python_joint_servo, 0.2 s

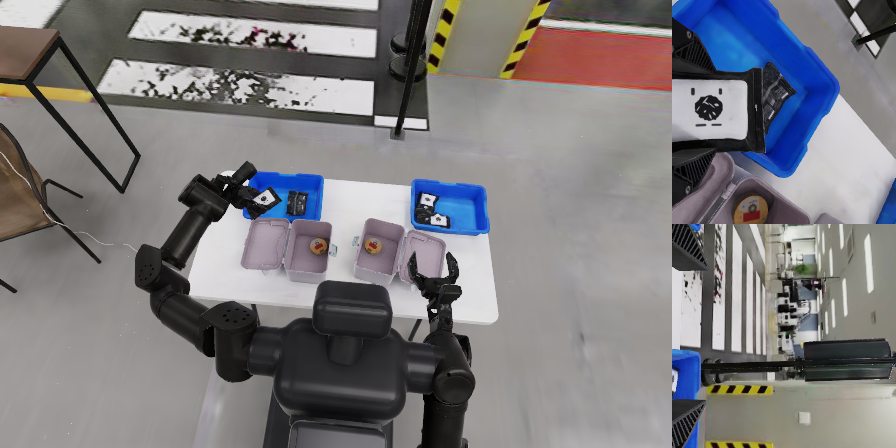R joints 41 -4 -11 -141 -14 5 9, 400 -261 302, 99 10 2, 10 -99 -4, 104. L joints -52 59 -45 -85 29 46 -51, 576 328 205, 39 -45 -80, -77 -64 -2, 65. Camera -131 18 1343, 49 3 -87, 9 -100 2
right.servo_j([0.709, -0.076, -0.195, -2.455, -0.245, 0.089, 0.161])
right.gripper.move(0.104)
left.servo_j([-0.910, 1.024, -0.780, -1.492, 0.507, 0.794, -0.896])
left.gripper.move(0.065)

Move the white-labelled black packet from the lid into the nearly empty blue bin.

left.servo_j([-0.900, 0.967, -0.709, -1.502, 0.574, 0.950, -0.723])
left.gripper.move(0.048)
